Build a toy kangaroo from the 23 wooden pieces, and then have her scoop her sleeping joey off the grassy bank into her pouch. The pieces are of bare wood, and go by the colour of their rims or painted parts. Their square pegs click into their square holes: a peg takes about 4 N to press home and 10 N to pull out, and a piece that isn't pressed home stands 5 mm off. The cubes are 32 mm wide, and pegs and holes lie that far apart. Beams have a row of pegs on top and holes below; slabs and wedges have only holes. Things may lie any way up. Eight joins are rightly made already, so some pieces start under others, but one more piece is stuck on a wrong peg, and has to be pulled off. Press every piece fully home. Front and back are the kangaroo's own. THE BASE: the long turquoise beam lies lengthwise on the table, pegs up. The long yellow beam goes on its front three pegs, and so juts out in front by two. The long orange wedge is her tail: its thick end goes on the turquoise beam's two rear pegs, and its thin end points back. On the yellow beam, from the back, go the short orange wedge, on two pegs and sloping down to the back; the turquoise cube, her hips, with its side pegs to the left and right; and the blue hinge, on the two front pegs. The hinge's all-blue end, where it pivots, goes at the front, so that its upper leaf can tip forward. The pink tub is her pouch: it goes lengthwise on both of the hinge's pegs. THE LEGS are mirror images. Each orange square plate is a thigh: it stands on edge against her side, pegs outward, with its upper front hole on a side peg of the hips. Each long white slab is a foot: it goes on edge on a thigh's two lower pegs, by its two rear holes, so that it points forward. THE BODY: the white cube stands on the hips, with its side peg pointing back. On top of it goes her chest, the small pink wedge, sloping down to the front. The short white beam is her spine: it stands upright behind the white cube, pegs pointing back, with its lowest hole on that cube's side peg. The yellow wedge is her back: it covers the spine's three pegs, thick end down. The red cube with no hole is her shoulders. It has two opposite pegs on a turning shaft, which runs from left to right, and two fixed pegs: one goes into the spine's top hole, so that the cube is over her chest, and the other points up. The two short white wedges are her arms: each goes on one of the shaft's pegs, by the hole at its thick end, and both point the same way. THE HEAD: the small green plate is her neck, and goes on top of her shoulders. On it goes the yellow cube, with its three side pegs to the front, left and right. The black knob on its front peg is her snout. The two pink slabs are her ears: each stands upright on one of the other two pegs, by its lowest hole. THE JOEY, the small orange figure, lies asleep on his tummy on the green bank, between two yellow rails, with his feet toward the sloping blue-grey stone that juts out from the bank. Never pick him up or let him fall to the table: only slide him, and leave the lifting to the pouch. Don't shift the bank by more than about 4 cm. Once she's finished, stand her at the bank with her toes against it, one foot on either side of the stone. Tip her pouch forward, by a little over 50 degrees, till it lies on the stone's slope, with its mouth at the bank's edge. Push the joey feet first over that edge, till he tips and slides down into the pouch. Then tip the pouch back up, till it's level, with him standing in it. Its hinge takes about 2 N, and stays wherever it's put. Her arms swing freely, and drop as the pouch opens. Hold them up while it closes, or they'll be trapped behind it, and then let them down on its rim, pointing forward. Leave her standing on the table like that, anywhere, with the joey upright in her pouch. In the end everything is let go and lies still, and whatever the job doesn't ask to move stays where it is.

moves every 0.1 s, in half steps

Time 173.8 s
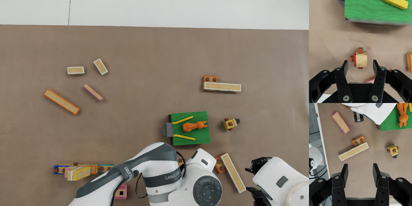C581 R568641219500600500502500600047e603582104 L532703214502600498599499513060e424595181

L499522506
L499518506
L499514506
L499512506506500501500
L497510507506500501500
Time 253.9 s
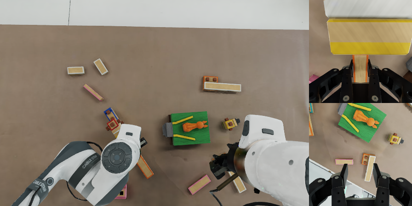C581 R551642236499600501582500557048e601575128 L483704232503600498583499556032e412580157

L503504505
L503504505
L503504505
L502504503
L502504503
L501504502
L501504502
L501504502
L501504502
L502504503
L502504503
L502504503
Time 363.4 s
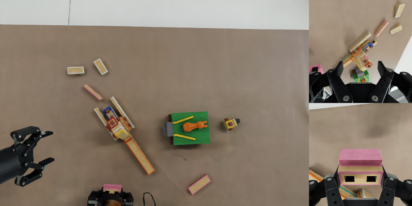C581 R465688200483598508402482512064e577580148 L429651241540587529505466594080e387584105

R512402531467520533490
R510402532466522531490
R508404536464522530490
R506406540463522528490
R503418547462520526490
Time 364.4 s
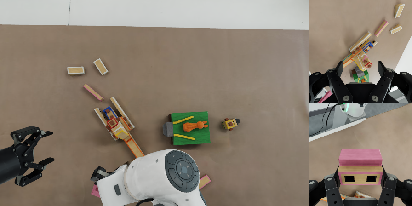C581 R466656212445578470421463549064e587577150 L429651241540587529505466594080e387584105

R490476573456518521490
R488480577457518518490
R484482579455516516490
R485484581455516516490
R485484581453514516490
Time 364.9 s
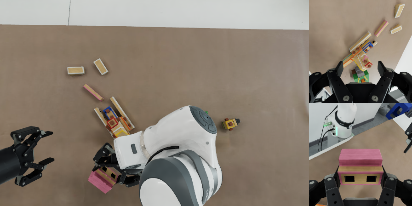C581 R465647221431558456431468565064e582580157 L429651241540587529505466594080e387584105

R488484581451512514490
R488490584451512514490
R488498588449512511490
R487516594448512509490
R489530593450510505490
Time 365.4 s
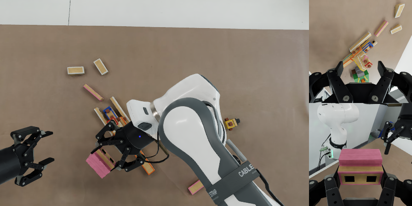C581 R465640232423533445438479575064e576586168 L429651241540587529505466594080e387584105

R488540581460508501490
R487546572466506500490
R487544562472504498490
R489540554475504495490
R490538548477504494490
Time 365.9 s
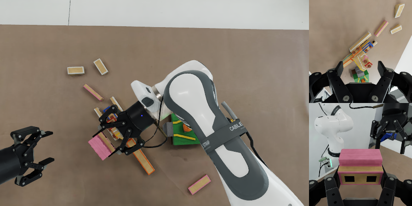C581 R464643241421520442439488578064e571594179 L429651241540587529505466594080e387584105

R492536545478504493490
R493534539481504494490
R495534538481504494490
R495536538481506494490
R495536538481506494490
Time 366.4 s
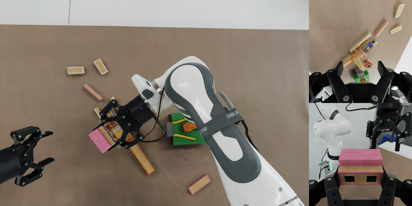C581 R463644245421515441439491579064e570597183 L429651241540587529505466594080e387584105

R496536532483504493490
R497534527484504491490
R496532522487504492490
R495530521489504491490
R495528518489504491490
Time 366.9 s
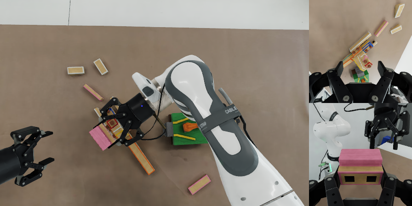C581 R463645246421513440439493579064e569599185 L429651241540587529505466594080e387584105

R496528519489504491490
R495528518490504492490
R496522515494502495490
R497512509
R498502504
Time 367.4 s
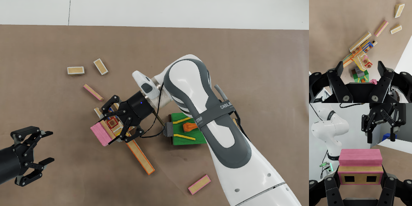C581 R463649249420513441440499580064e568602187 L429651241540587529505466594080e387584105

R499494498
R501492497
R502494496
R502498496
R502498496
R502498496
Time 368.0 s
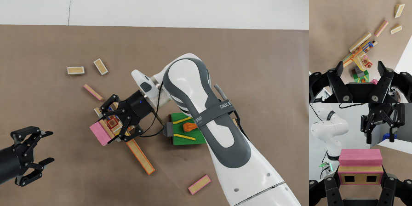C581 R462649249420513441440499580064e568602187 L429651241540587529505466594080e387584105

R502498496 L500500500500500500488
R502498496 L500500500500500500488
R502498496 L500500500500500500489
R502498496
R502498496
R502498496
R502500496
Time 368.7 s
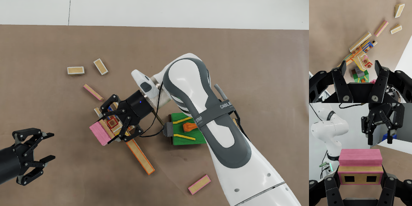C581 R462648249420513441440499580064e568602187 L429651241540587529505466594067e387584104

R502500496
R502502496
R502502496
hold
hold
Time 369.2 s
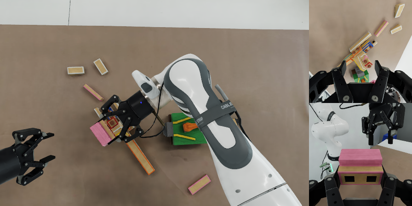C581 R463648249420513441440499580064e568601187 L429651241540587529505466594067e387584104

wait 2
L502502499e501500502
L503504498500504500500e501498502
L509506496501508497500e504498502
L514510493501514494500e505498504
L520514491502518492500e507496507
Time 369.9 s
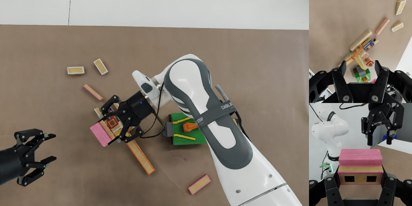C581 R463648248420513441440499580064e569601187 L430651240542586528508466594067e388584104

L524520488502522489500e508496509
L528526488504526488500e511494512
L532530487506530484500e512492514
L535534488507532483500e513490518
L539534490511532480500e513490523
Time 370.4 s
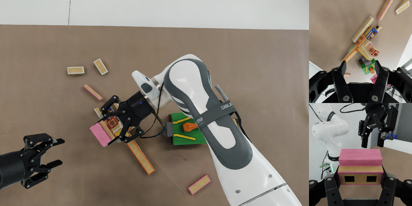C581 R463648248420513441440499580064e568601187 L437652236555580522522460589067e389584104

L541532493512534479500e515488526
L543530495516534477500e515486529
L542528498520534476500e516486530
L540524501523532474500e516486530
L539520504528528473500e516486530
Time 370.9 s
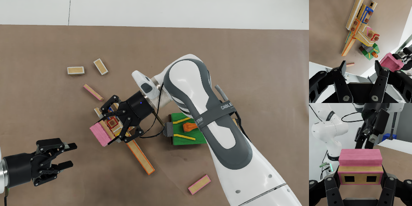C581 R463648248420513441440499580064e568601187 L445653234572567518533444576067e392583106

L537516508529526472500e514486531
L535512512534524472500e514486531
L532508514537520472500e513488532
L528506519538516474500e513488532
L522506521539512475500e513488532
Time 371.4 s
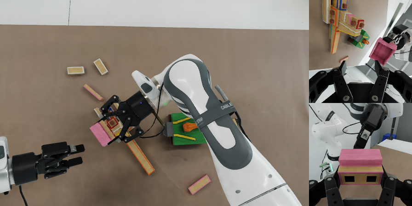C581 R463648248420513441440499580064e568601187 L452650234586546520530421554067e394582109

L517504525540508477500e513488532
L512502528541504479500e512488531
L509502530541502481500e512490531
L504504531539498483500e510490532
L500506532537496484500e509490530
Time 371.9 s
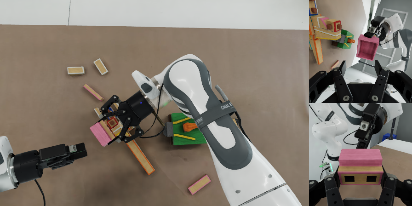C581 R463648248420513441440499580064e568601187 L455645238593526527519406528067e396581111

L496508529534494486500e507490531
L493510529529494489500e506490530
L494512526524492493500e505492528
L493514525520492494500e504492527
L495518521514492495500e503492525
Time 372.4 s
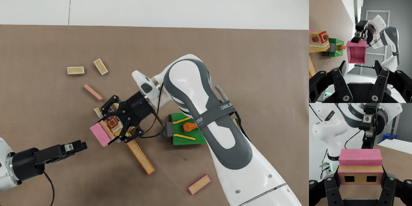C581 R463648248420513441440499580064e568601187 L455641242593513533511401508067e397581113

L494524516508494497500e502492523
L494528512e500494522
L495530511
L497530509
L497530509
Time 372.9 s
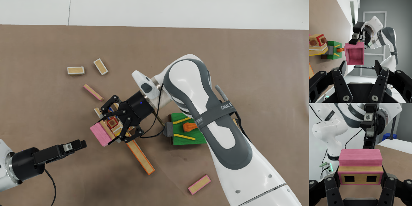C581 R463649248420513441440499580064e568601187 L455641242593511535510401504067e397580113

L497530509
L497528509
L497520507
L497510507
L498502504
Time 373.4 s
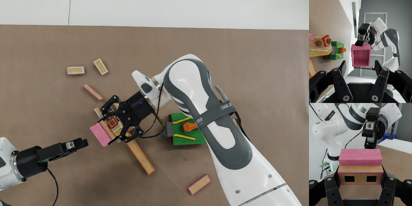C581 R463649248420513441440499580064e568601187 L455645243593511535510401506067e398580116

hold
L498496501
L498496501
L500494500
L500494500
L500494500
L500494500
L502494499
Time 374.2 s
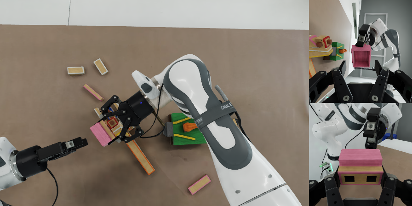C581 R463649248420513441440499580064e568601187 L454645244593512536510401506067e398579116

L501496497
L501496497
L501498497
L501498497
L501498497
L501498497
L501498497
L501498497
hold
L503500498
L507502500
L513504501
L517504503
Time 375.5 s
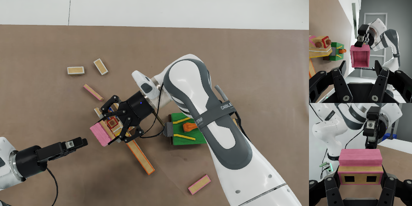C581 R463649248420513441440499580064e568601187 L455644244593512536510401506067e397580116

L518504505
L519504506
L515502507
L510502508
L507502507
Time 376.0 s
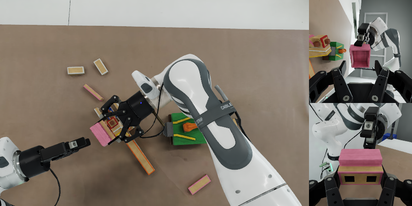C581 R463649248420513441440499580064e568601187 L457644244593512536510401506067e398580116

L505502507
L505502507
L505502507
L505502507
L505504507
L503504505
L502504506
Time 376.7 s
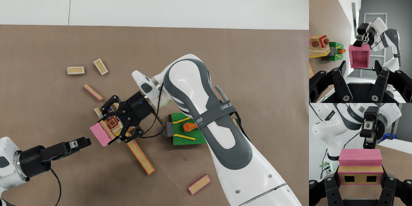C581 R463648248420513441440499580064e568601187 L457644244593511536510401506067e398580116

L501506504
L501506504
L501506504
L501504504
L501502504
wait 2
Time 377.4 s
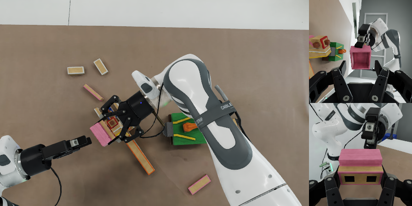C581 R463648248420513441440499580064e568601187 L457645245593512536510401507067e398579117

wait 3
L507500500501500502500
L513500501499498503500
L525502507
L531502510
L530504511498496504500
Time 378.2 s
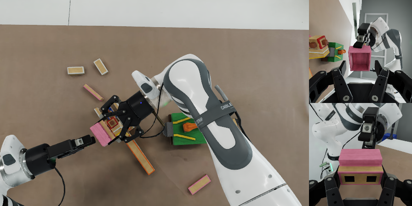C581 R463648248420513441440499580064e568601187 L461645245592512536511401507067e398579117

L520504511
L515506511
L512504511
L515504511
L515506511
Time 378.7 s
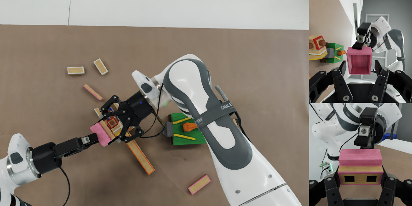C581 R463648248420513441440499580064e568601187 L465645247592514537512401507067e398579119

L512506511
L510504510
L508504509
L506504508
L502504506
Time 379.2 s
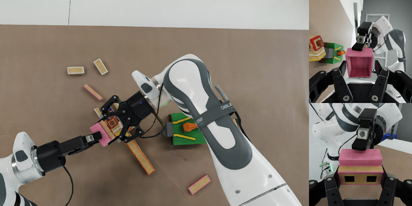C581 R463648248420513441440499580064e568601187 L467646247592514537512401508067e399578120

L499502506
L496502505
L498502504
L498502504
L498502504
hold
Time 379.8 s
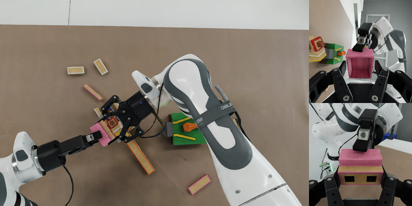C581 R463648248420513441440499580064e568601187 L467646248592514538512401508067e399578120

L499500503500500500460
L500500500500500500460
L500500500500500500460
L500498500500502500460
L500498500500502500460
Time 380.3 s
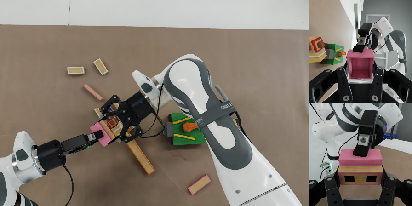C581 R463648249420513441440498580064e568601187 L467646248592514538512401508053e399578121

L500498500500502500460
hold
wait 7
R499500503500500500516
R502498506500500500516
R507498510500500500516
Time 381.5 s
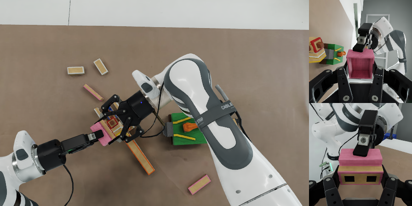C581 R463648249420513441440498580073e569601187 L467646249592514537512401507053e399578121

R514498513500500500513
R532494524 L497506495
R548490535 L497508495
R570480541504500495500 L497506495
R586472543508500490500 L498504494
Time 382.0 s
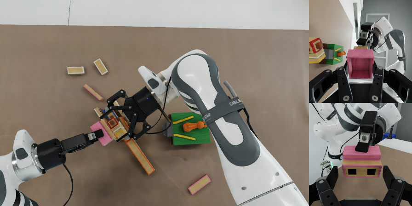C581 R469647252420515441440498580080e570601188 L467646249592514537512401507053e399578122

R569474533505500489500 L498504494
R571466519510500483500 L498504494
R577460505515500475500 L498504494
R567460498513502476500 L499502496
R579460494517502471500 L497492499497498502490
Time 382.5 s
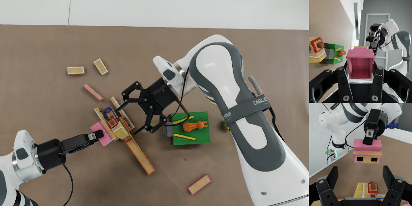C581 R481643256423528442439497579080e574598186 L467646248592514537512401508053e399578122

R589470492520504466500 L497482502495500506490
R569484491516504474500 L497482502496498505490
R571492490515506475500 L493458515492498513490
R572506489515506475500 L490438524486498522490
R566516490514506478500 L485424537480498534490
